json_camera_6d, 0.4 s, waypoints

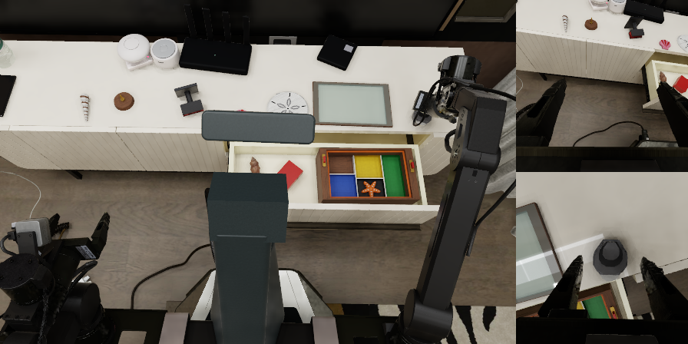R 461 -174 984, 17 -14 98, 94 31 -12, 66. L -342 89 706, 3 -71 70, 99 -8 -12, 101. Camera 1069, 1 -36 -93
{"right": {"position": [0.461, -0.174, 0.984], "rotation": [0.290, -0.939, -0.183, 0.941, 0.315, -0.122], "gripper": 0.066}, "left": {"position": [-0.342, 0.089, 0.706], "rotation": [-0.139, -0.700, -0.700, 0.990, -0.077, -0.119], "gripper": 0.101}}

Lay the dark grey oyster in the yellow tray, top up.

{"right": {"position": [0.463, -0.156, 1.020], "rotation": [0.297, -0.938, -0.180, 0.939, 0.321, -0.127], "gripper": 0.066}, "left": {"position": [-0.342, 0.089, 0.706], "rotation": [-0.139, -0.701, -0.699, 0.990, -0.077, -0.120], "gripper": 0.101}}
